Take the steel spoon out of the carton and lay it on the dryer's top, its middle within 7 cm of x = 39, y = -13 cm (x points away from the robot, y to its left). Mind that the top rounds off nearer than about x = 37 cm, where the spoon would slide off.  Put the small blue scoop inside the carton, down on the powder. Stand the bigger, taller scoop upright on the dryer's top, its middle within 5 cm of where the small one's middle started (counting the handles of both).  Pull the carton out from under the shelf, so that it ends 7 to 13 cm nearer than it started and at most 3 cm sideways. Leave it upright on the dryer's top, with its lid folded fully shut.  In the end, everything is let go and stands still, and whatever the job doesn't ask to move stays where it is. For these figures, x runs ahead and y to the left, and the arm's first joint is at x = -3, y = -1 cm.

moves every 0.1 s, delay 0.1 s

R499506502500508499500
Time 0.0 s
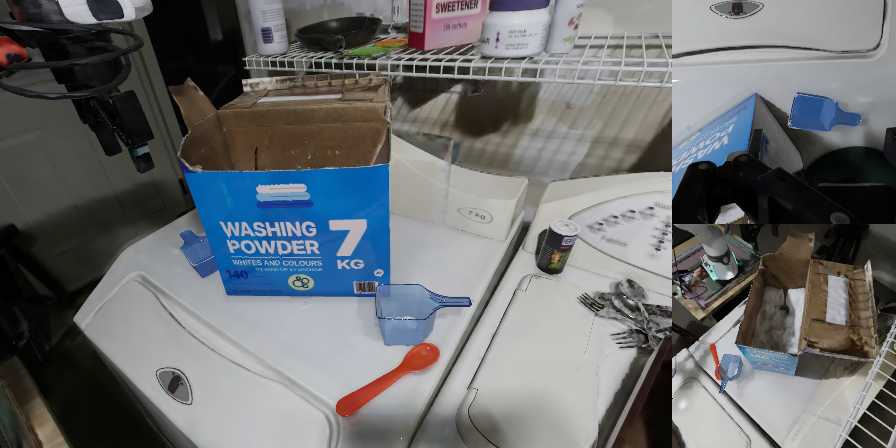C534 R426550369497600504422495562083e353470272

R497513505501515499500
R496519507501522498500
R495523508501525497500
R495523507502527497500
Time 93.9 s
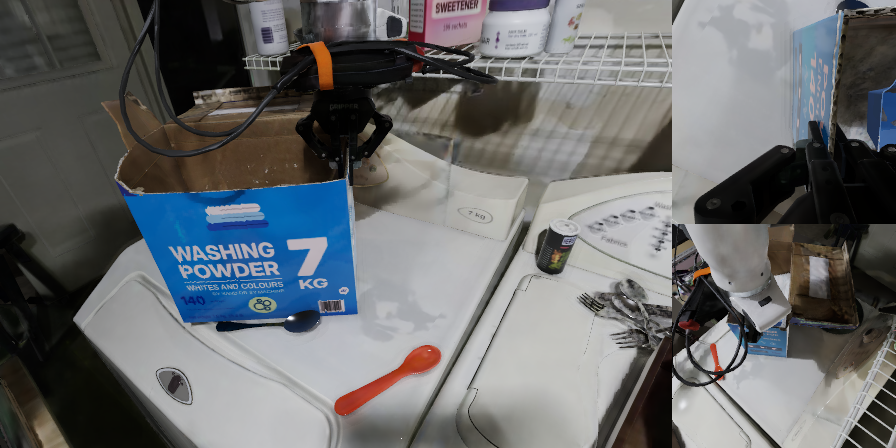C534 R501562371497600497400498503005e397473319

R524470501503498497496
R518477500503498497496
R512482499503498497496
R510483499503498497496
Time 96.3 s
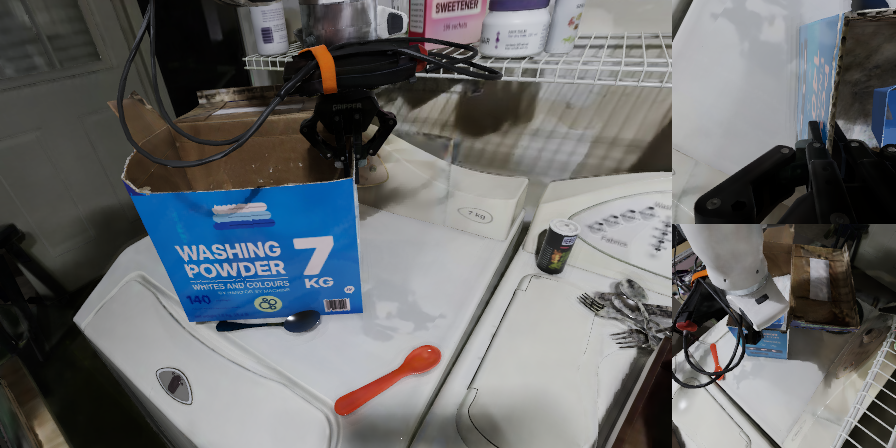C534 R503562371502600501400502502005e396472317

R495494496
R495489496
R496483495
R496478495499501502496
R496473493
R497468492499502502496
R498469491500503502496
R499469493500504501496
R501470495501505500496
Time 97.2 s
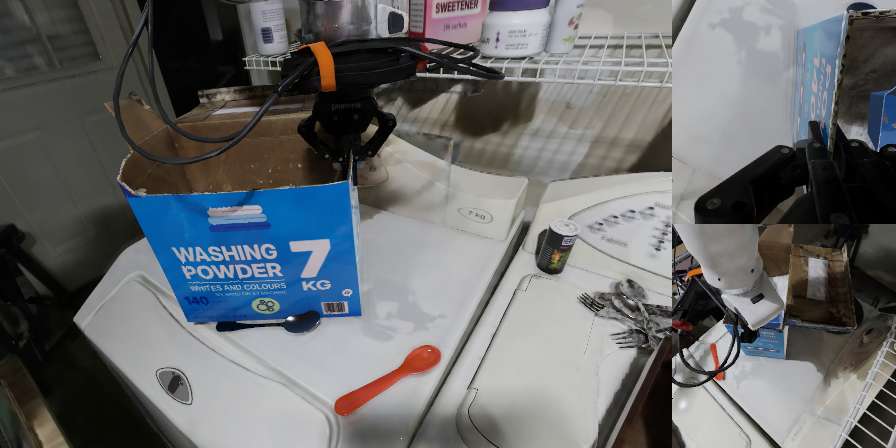C534 R502561368500600499400500503005e396472317

R502470495501505500496
R502470493501505500496
R502470492501504500496
R503470492501503500496
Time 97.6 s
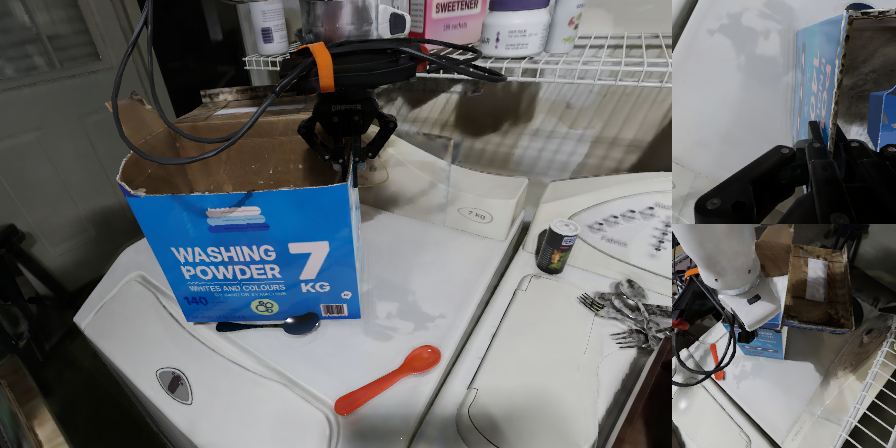C534 R502561367500600499400500505005e396472316

R503470492501503500496
R503476494
R503481496
R503484496
R503487497
R503490498
R503493498
R503496499
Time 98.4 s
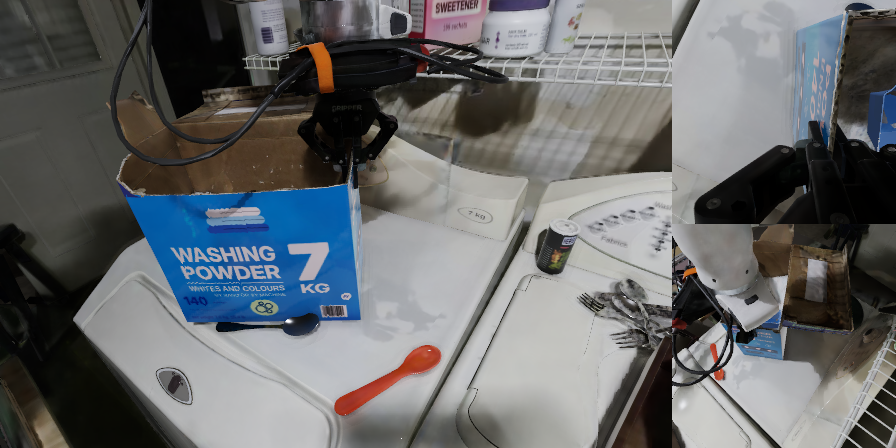C534 R502561367500600499400500505005e396472316

R502498500
R501500500
hold
hold
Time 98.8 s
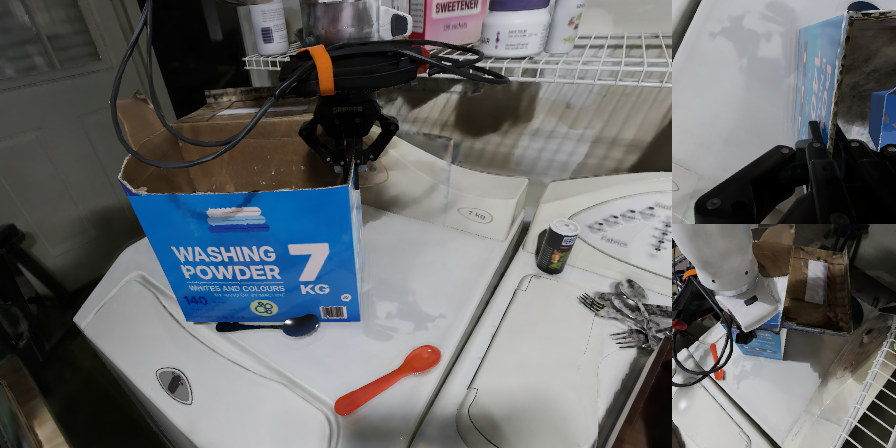C534 R503562367501600499400501505005e396472316

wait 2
R501499500501502501532
R501499500501502501532
R501499500501502501531
R500499503501501500521
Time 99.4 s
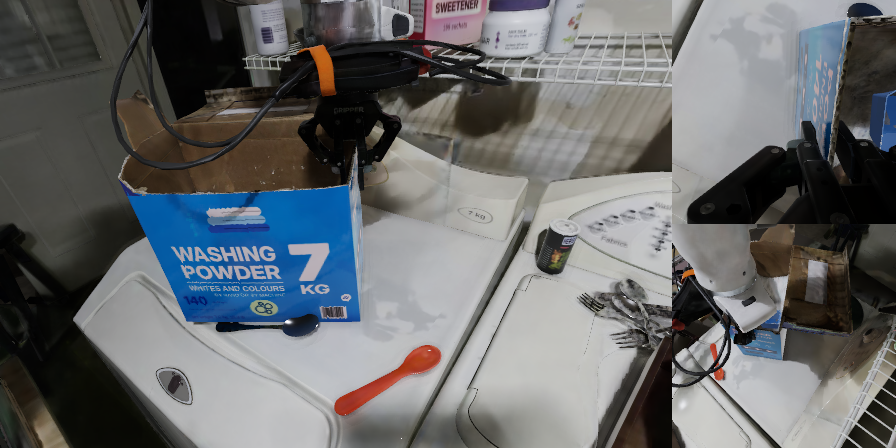C534 R503562366500600499400500506019e396472316

R499500505501501500513
R498500506
R498500505
R499500504
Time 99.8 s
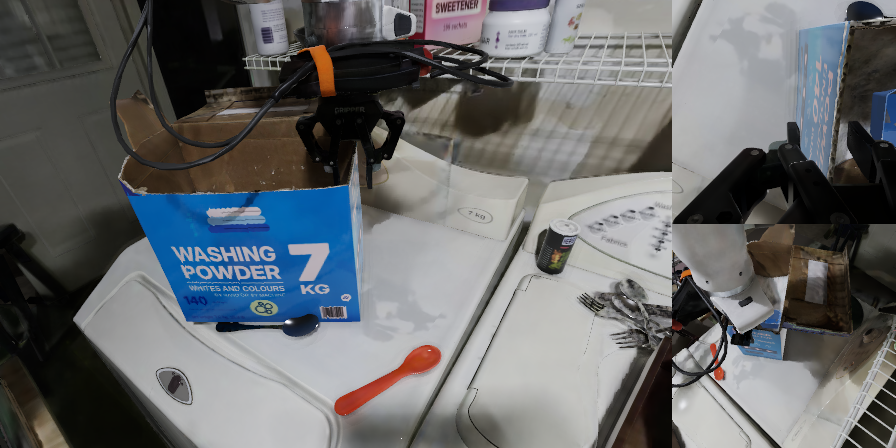C534 R503561366500600500400500507037e396472316

R500500502
hold
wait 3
R501476500
R500452501
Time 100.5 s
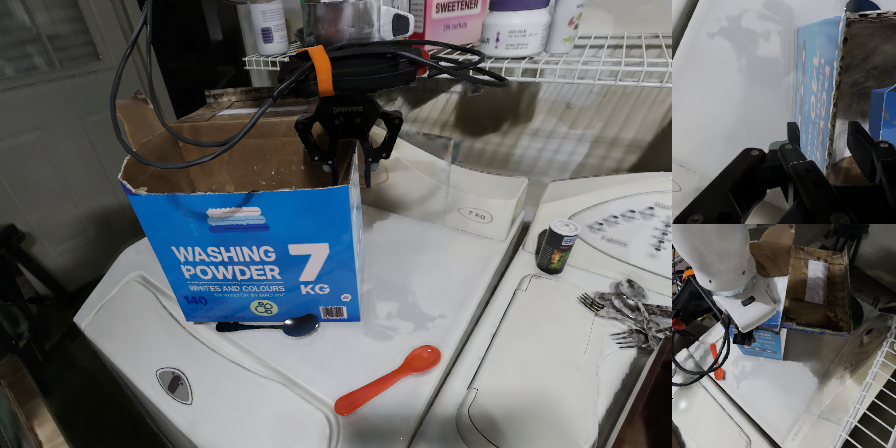C534 R503561367500600501400500507037e395471315

R488436508499500496464
R477430514498499491464
R466446519497499487466
R459464521497499486475
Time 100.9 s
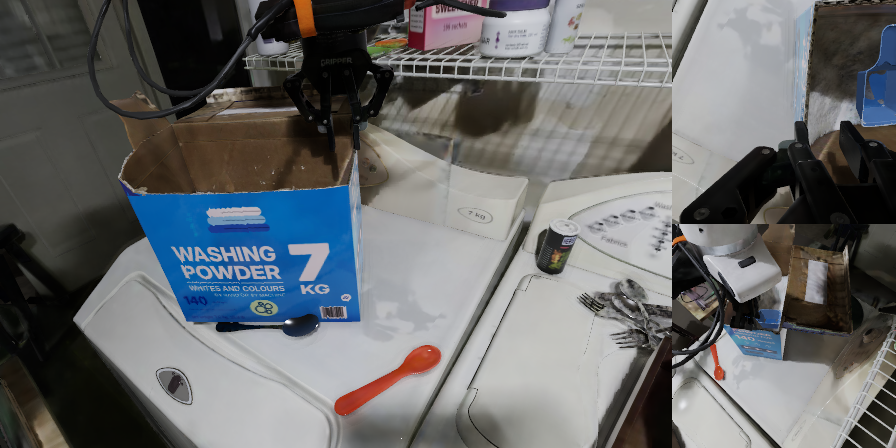C534 R499543372507600501401507507016e392469309

R456480520497500486485
R467493514498500488494
R469495513499499488500
R470495514499499487500
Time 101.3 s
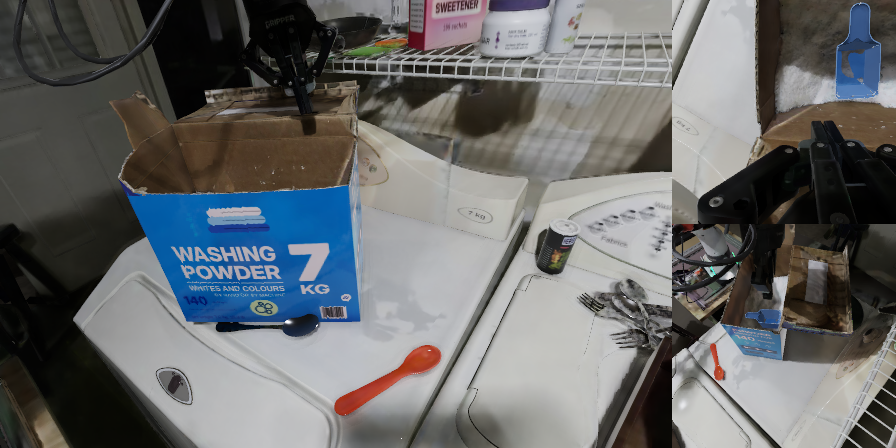C534 R488537378518598499402518507000e386466300

R467492517499499485500
R472493514499499487500
R471492515500499487500
R471491515499500486500
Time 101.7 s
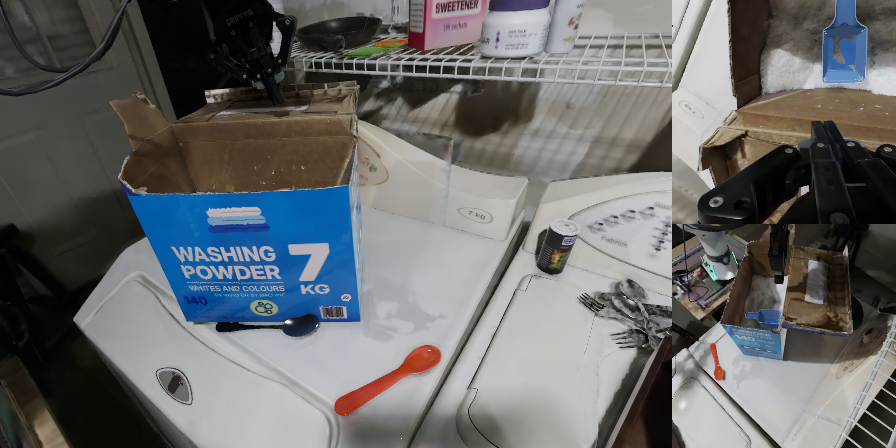C534 R477534385531595498405531506000e381465293

R469490517499500484500
R475493514499500487500
R474494516499499486500
R474495517499499485500
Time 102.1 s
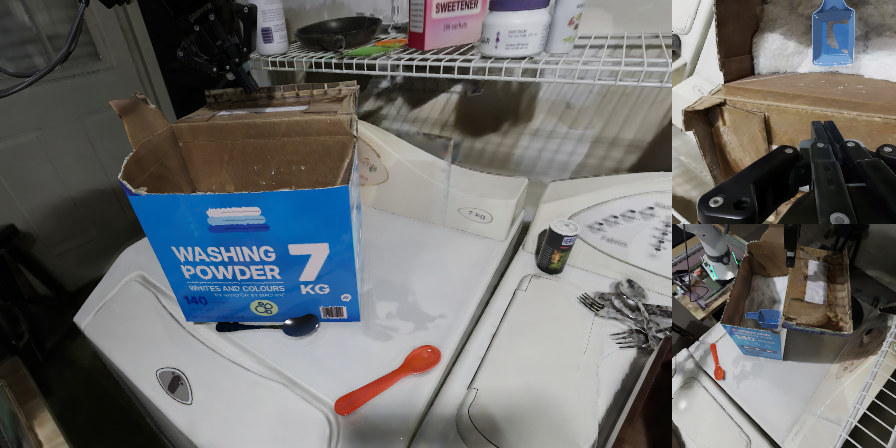C534 R467531391543590497410543506000e378465289

R470495520499500483500
R475496516499500486500
R474499517499500488500
R475500516498500489500
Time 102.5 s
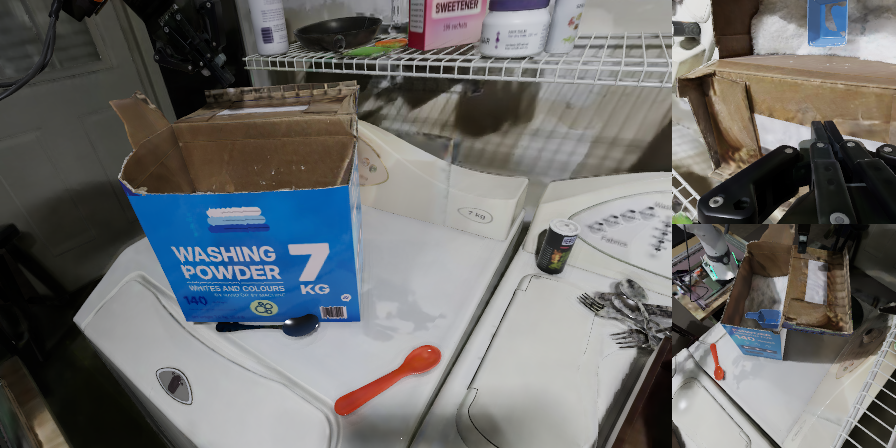C534 R457529398554584498416554506000e375465288

R472500518497500489500
R478500514497501491500
R477503516497501492500
R477507518497501494500
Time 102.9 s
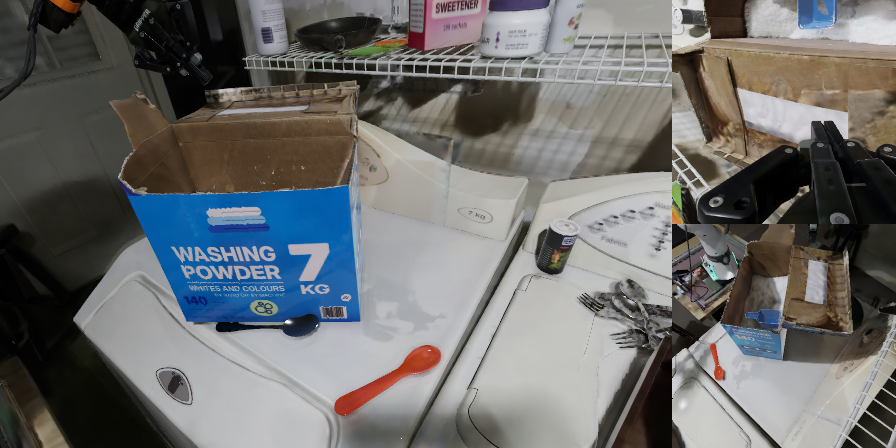C534 R447529404561580499421561506000e374465289

R474510522497501494500
R480509519497501495500
R481512521497502495500
R481514523497502495500
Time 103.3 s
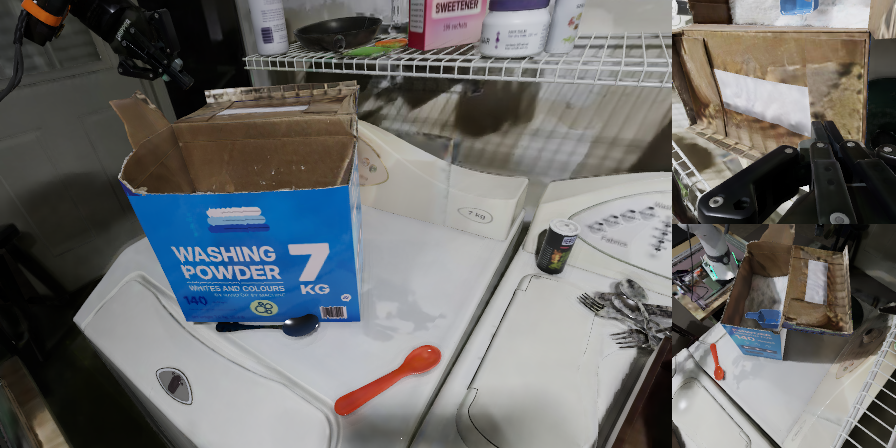C534 R438532409563578499422563505000e373465292

R478516527496502495500
R484513524496502495500
R488518526496502493500
R492523528497502491500
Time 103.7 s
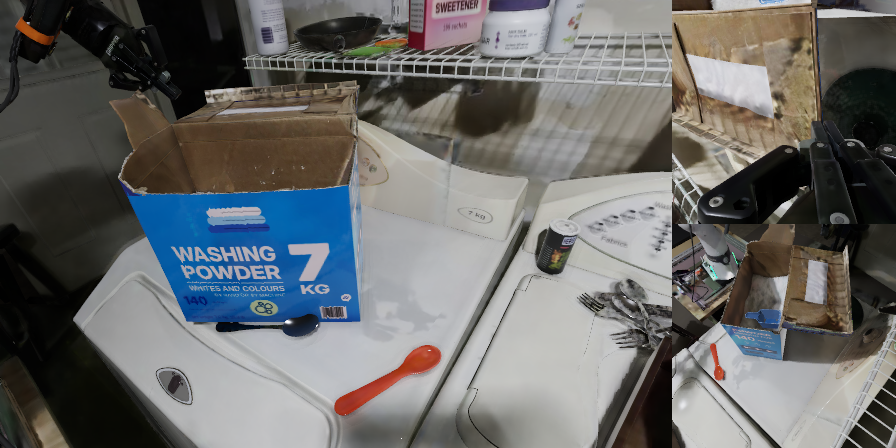C534 R429537414564577499424564505000e373465297

R493526528497502490500
R499530526496501484500
R504529523496501481500
R508526519497502481500
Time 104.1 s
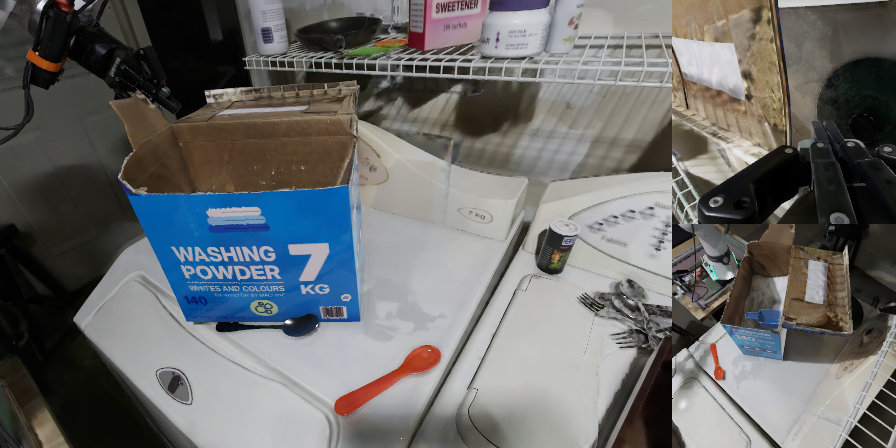C534 R425544420572570498430572505000e373466306

R511523515497502483500
R513518511497501486500
R514513508497501488500
R513510507498501490500
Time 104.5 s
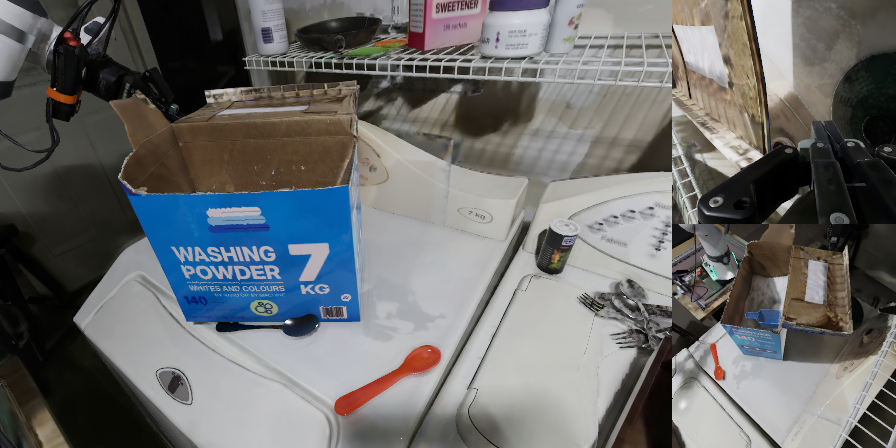C534 R426552424581559497441581504000e373467314

R512508506498501491500
R510507505498501491500
R510507505498501491500
R509508504498501491500
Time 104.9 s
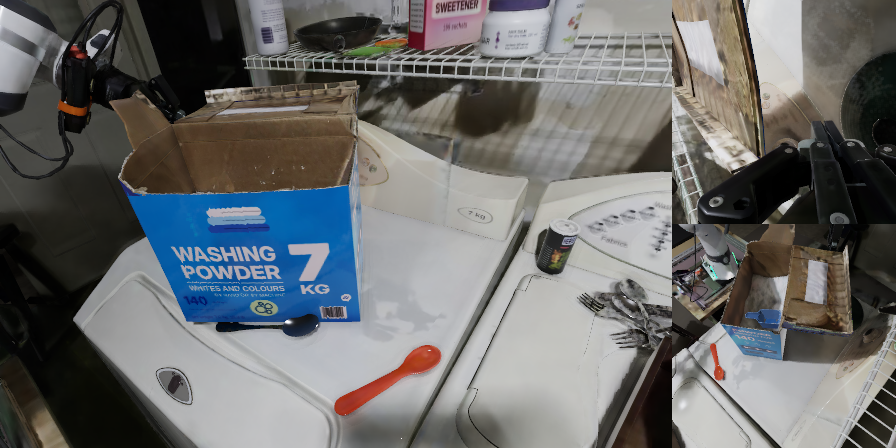C534 R428555425585553496447585504000e373468318

R508507504498501492500
R507505503498501494500
R506502503498501495500
R506500503498500496500
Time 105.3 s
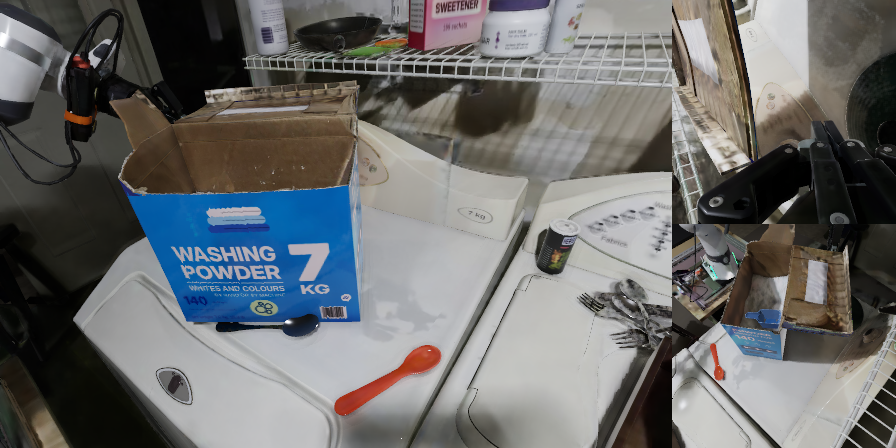C534 R429557425587550496450587504000e373469321

R506499503498500496500
R505499503498500497500
R504500503498501497500
R503500503
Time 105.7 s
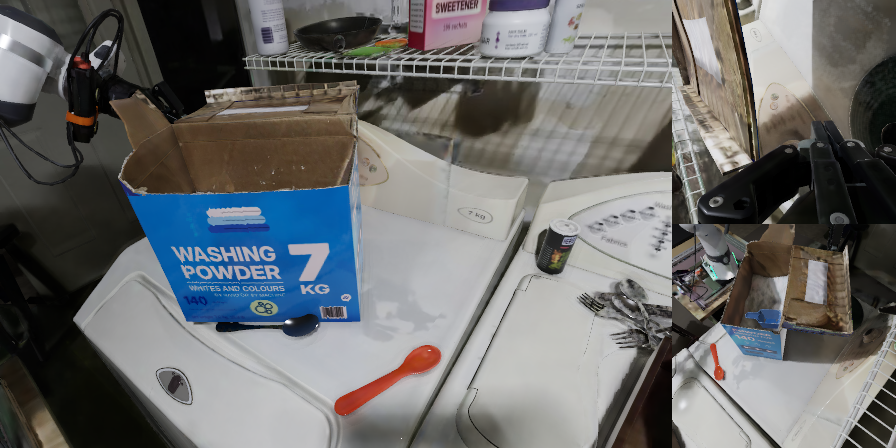C534 R430557425588548496452588503000e373469321

R502500504
R501500503
R500499502
hold
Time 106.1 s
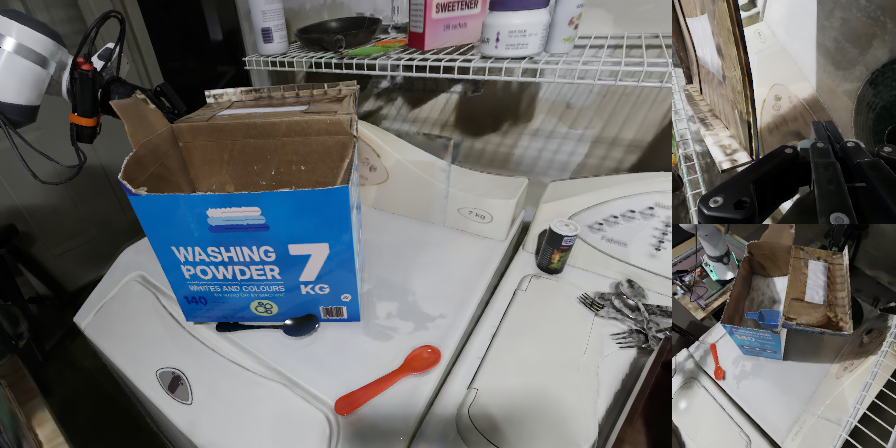C534 R431557426588546494454589502000e373470323

hold
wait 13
R514502498
R528503497
R535494501500499501500
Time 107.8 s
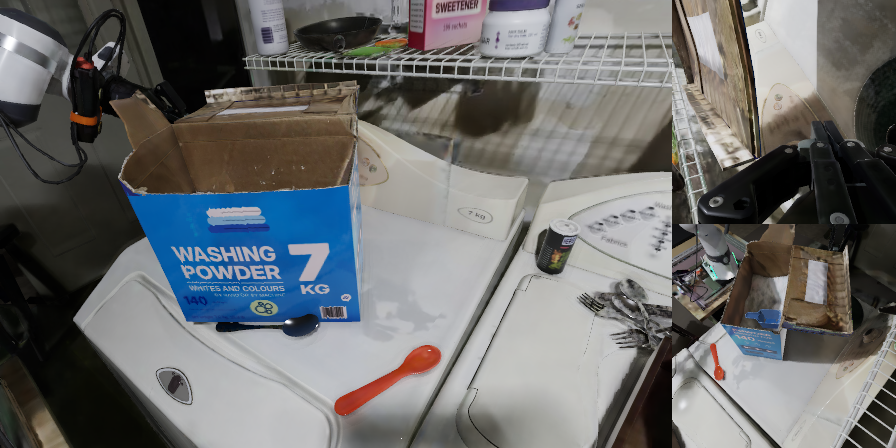C534 R432557426589546494454589503000e374470323

R536484507
R526467511500497502500
R515451513500497501500
R506442509500497501500
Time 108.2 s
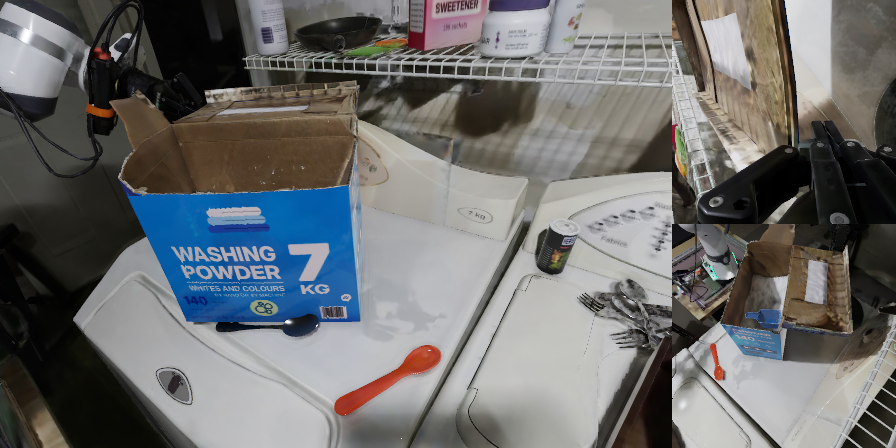C534 R440552426588546493454589504000e375470322

R502439501
R501440490
R500441483
R499445474
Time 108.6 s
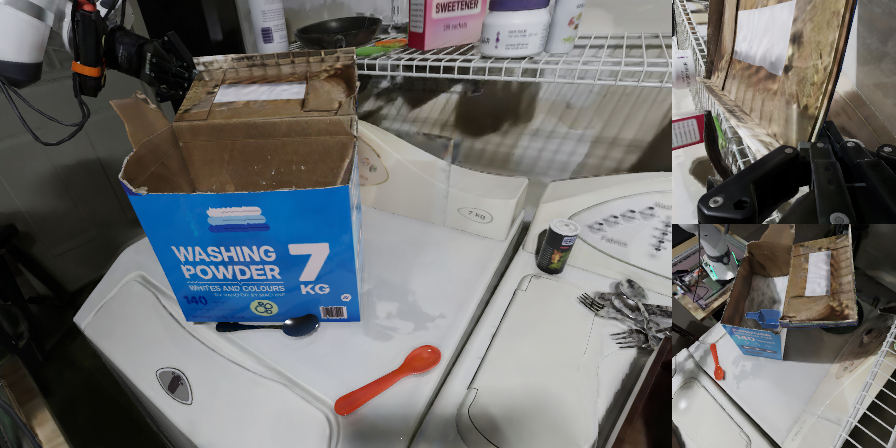C534 R441535426589546495454589505000e374468315

R498448467
R498453460
R497458454498498502500
R497468449498498502500
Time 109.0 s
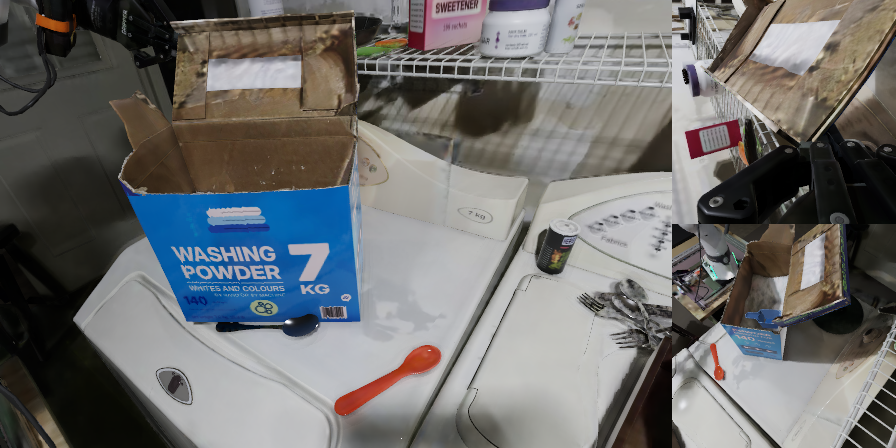C534 R441517417589546495454589505000e373465302

R496477446498498502500
R496486453498498502500
R496492453498498501500
R496496451498499501500
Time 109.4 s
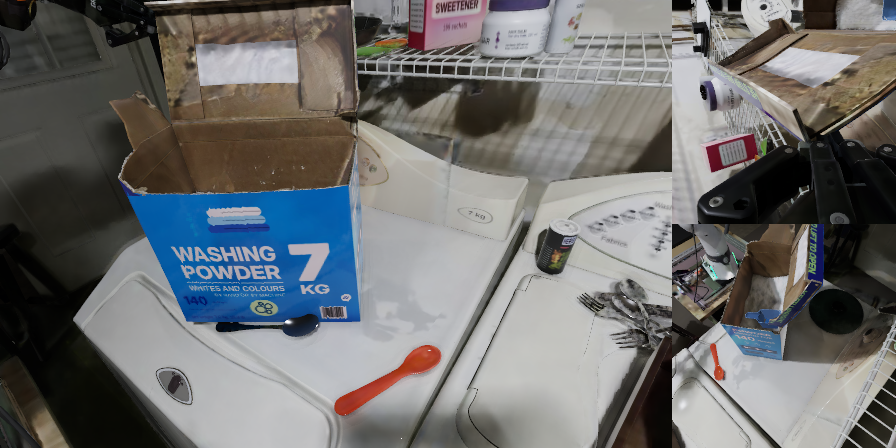C534 R440509404589546495454589505000e371465289

R497499457498499501500
R497502454498498502500e490509453
R496504451498498502500e490512449
R497505456498498502500
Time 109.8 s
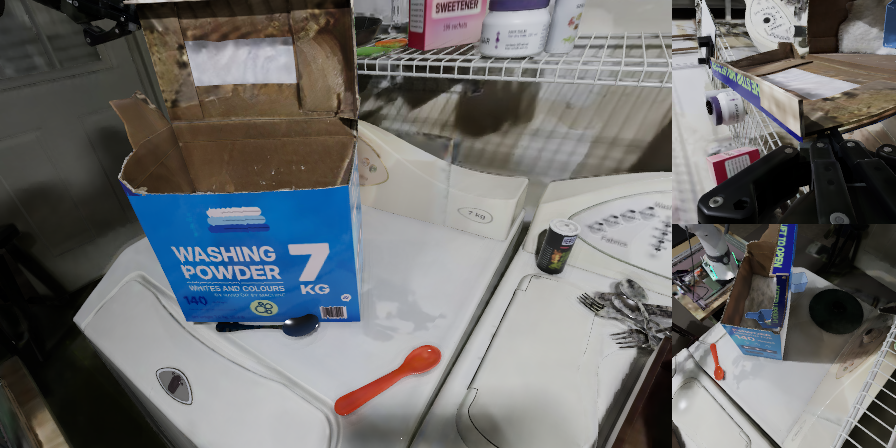C534 R439508393589546494454589505000e370467277

R498510454499498504500
R500515452499498506500
R501516458499498507500
R505521459499498512500
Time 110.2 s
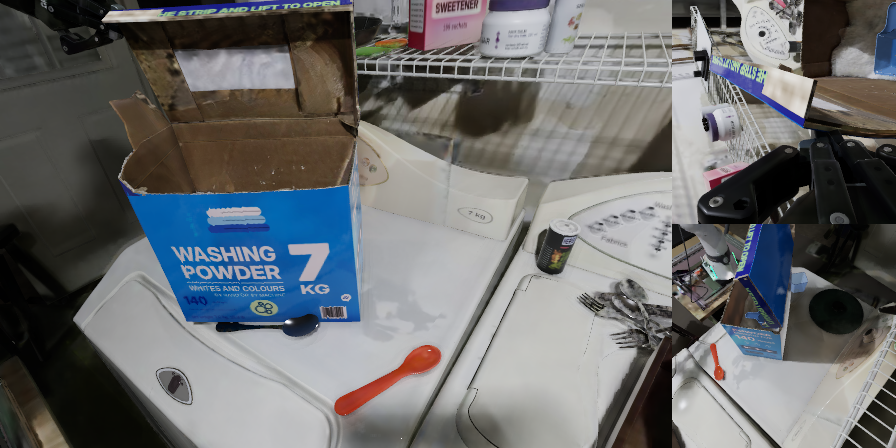C534 R439511380587549494451587505000e369471265

R508525460500498517500
R511530463501497522500
R513532466502496526500
R513535470503496527500
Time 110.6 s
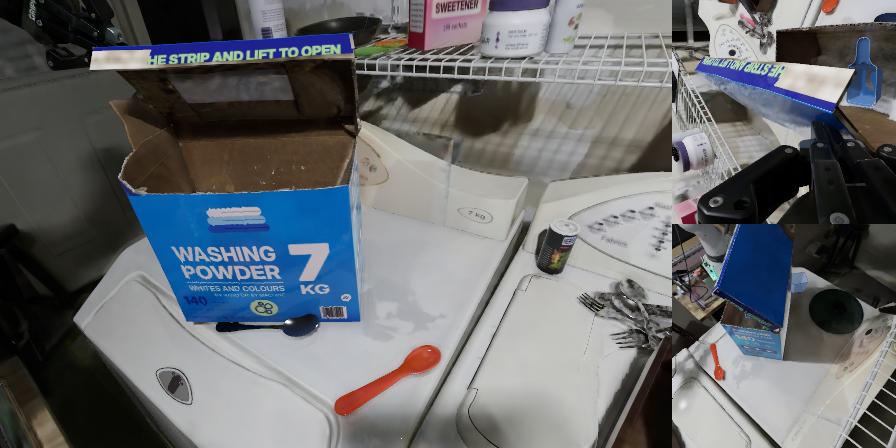C534 R441517369579561492439579505000e370475256

R512538474503496528500
R510539480504496526500
R509538486504496524500
R505527494503495517500
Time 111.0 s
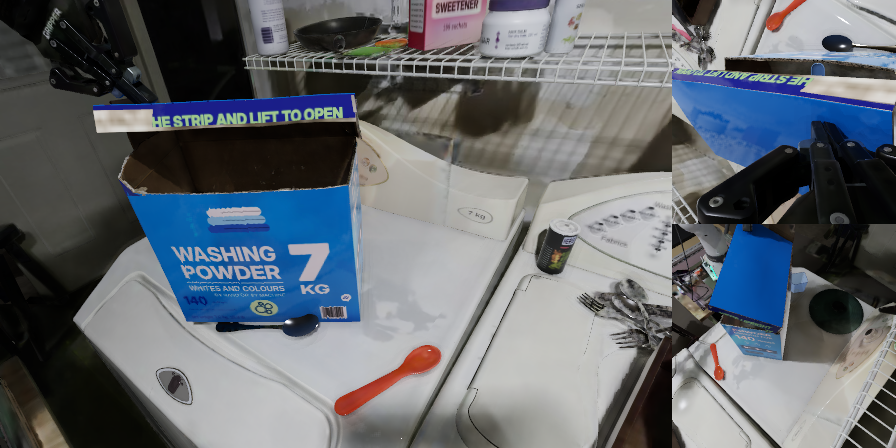C534 R446527360559580493420560507000e372479249

R504524498503496514500e504503496
R502521501503496512500e503501499
R503521501503497511500
R504515502502497508500
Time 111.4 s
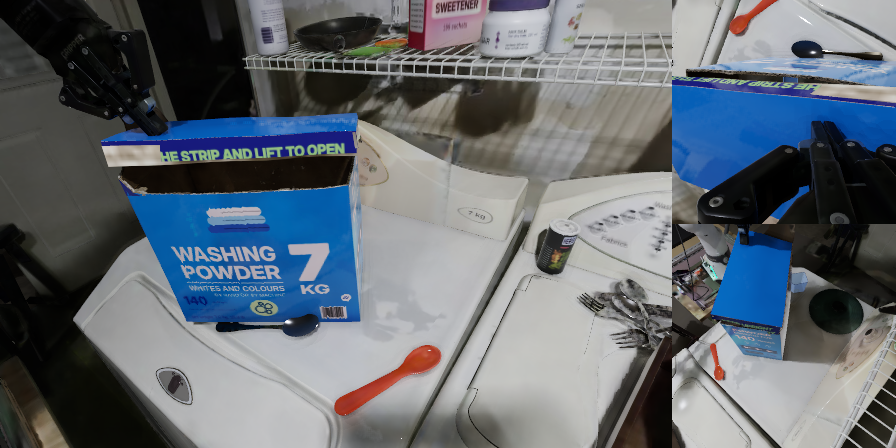C534 R447534357547588495412547507000e375480247

R505514503502497506500
R505512504502497505500
R505513504502498504500
R505513504502498504500
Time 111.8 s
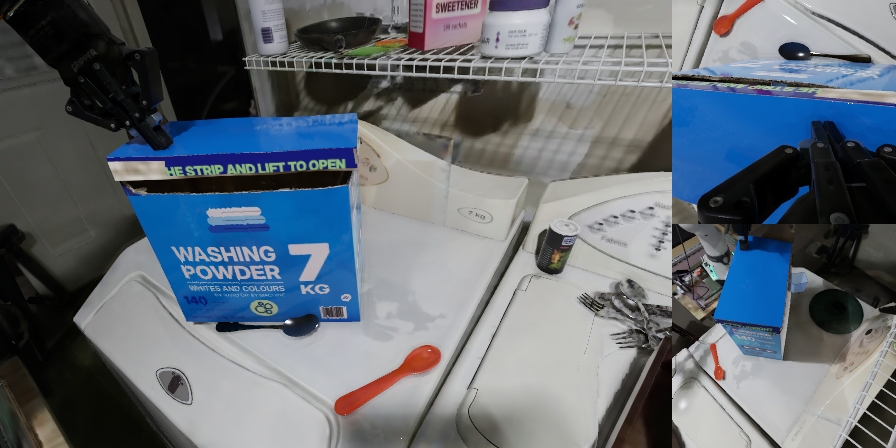C534 R447538356542591496409542506000e375481247

R505512505502498504500
R505512505502498505500
R505511505502498504500
R504511505501498504500
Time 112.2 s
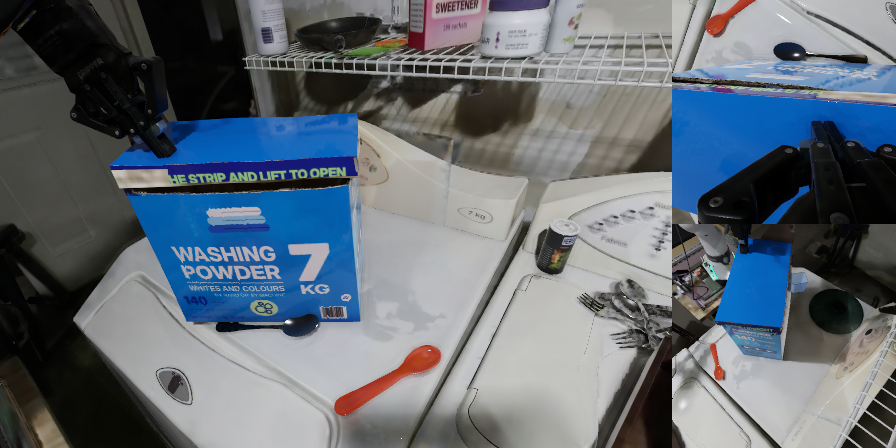C534 R448540356540592496409540507000e376481247

R504511505501498503500
R504510505501498503500
R504510505501498503500
R504510505501498503500
R504510504501499503500
R504510504501499503500
R504510504501499503500
R500492503501499502540
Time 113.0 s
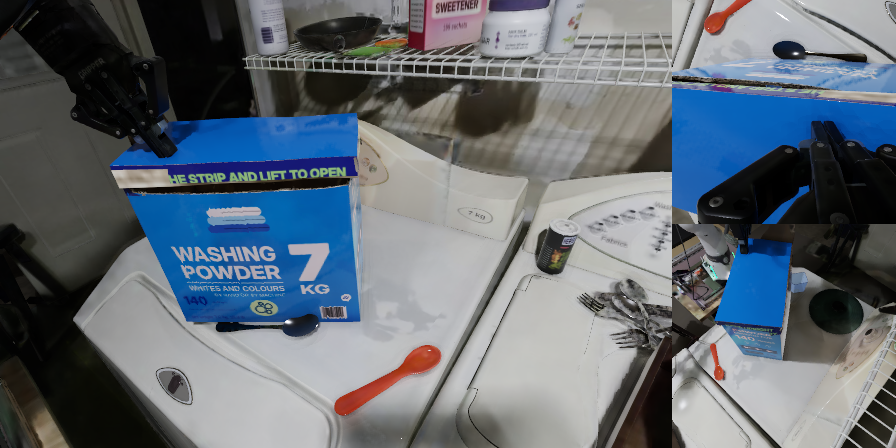C534 R448540356540592497408540506000e376481246

R497474501500500501540
R488459495500500501540
R481446491500499500540
R474443486501499500540
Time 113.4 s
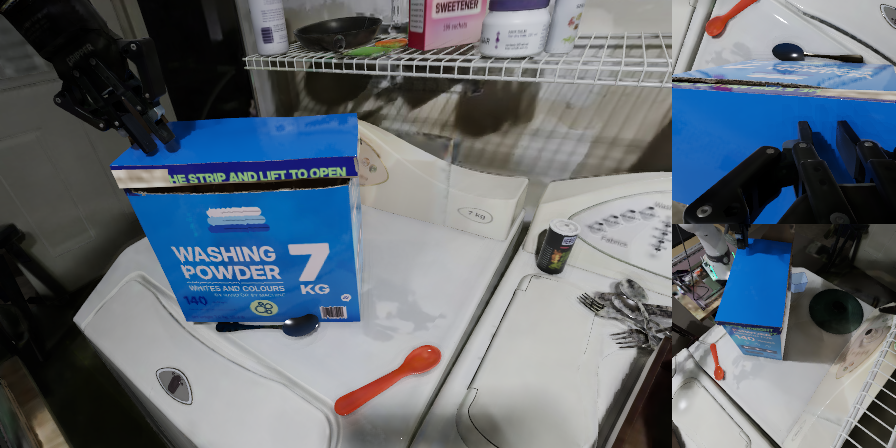C534 R446535355539592496408539507025e375481246

R469445481501499500540
R466448479501498500540
R465451478501498501537
R476465485501498501528
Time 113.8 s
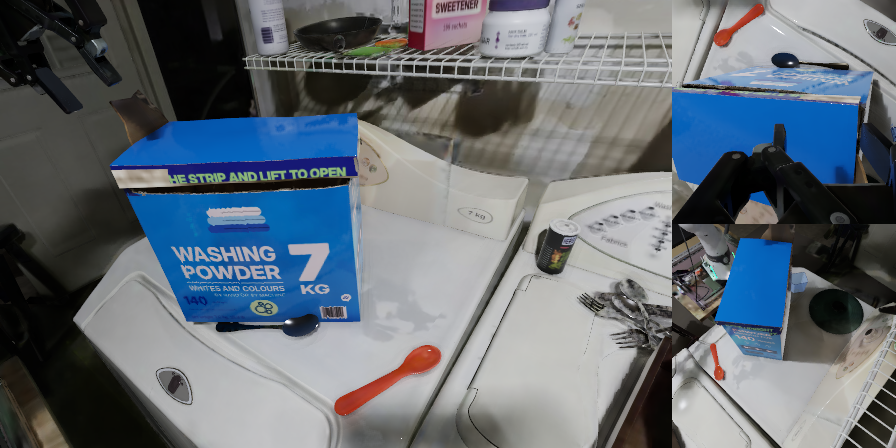C534 R436520349540592496409540507059e372485242

R488478493501498501520e491502498
R497489499500498501511e493498503
R501495502
R503496502
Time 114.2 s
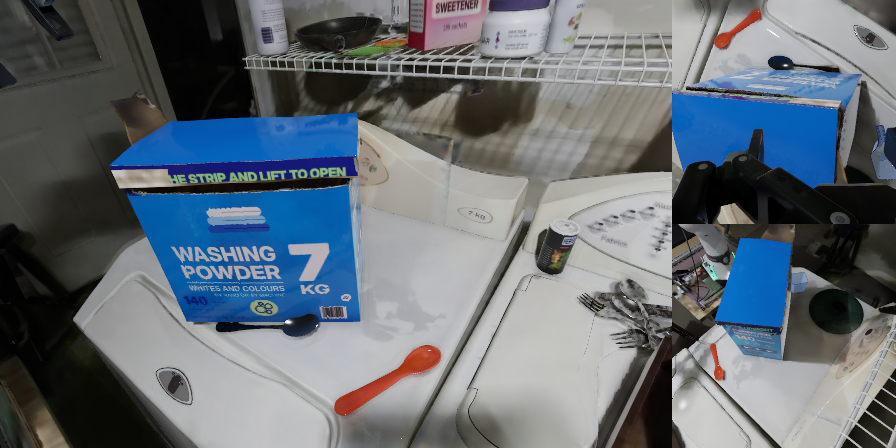C534 R431514346540592498409540507084e370487239

R503496502
R503495502
R503495503
R502497503
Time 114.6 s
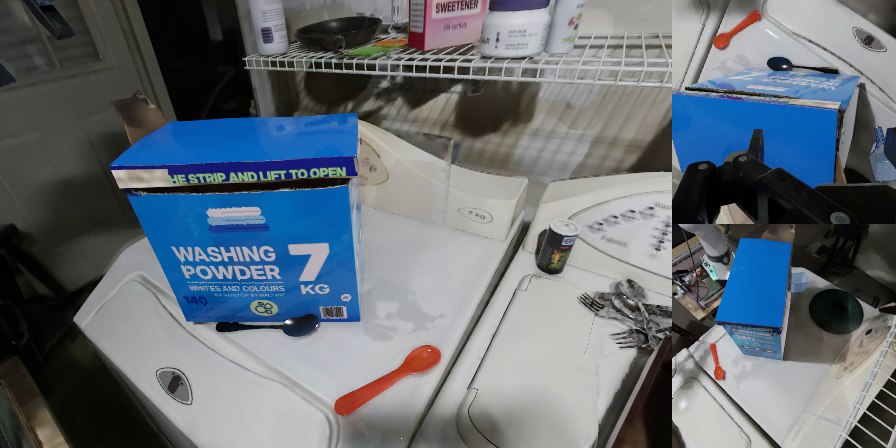C534 R431513346539592497408539506084e370487239

R501498503
R500500502
hold
hold
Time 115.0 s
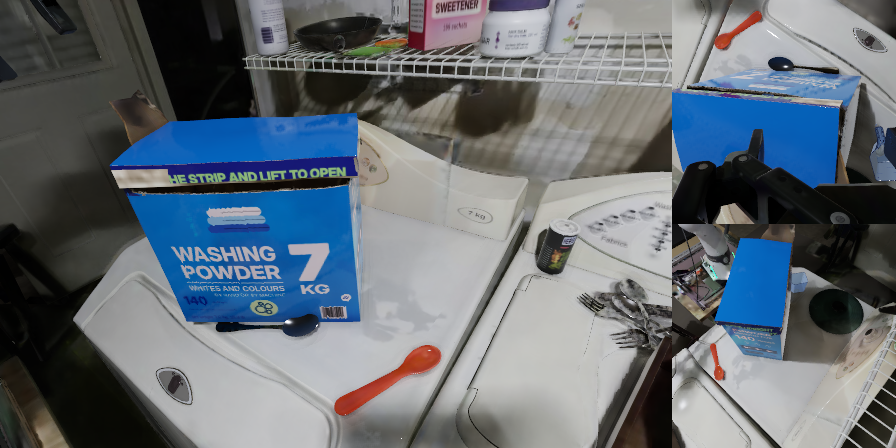C534 R431512346539592497408539506084e369485241

hold
hold
hold
hold
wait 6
